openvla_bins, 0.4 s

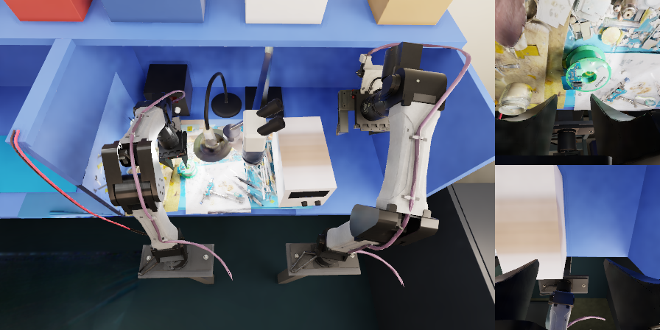R 286 -94 684, -4 0 100, 100 -1 4, 87. L -235 -2 883, 6 45 89, 98 -17 2, 43. Camera 852, 2 -46 -89

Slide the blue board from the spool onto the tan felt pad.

128 128 128 128 128 128 255 128 127 128 128 128 128 123
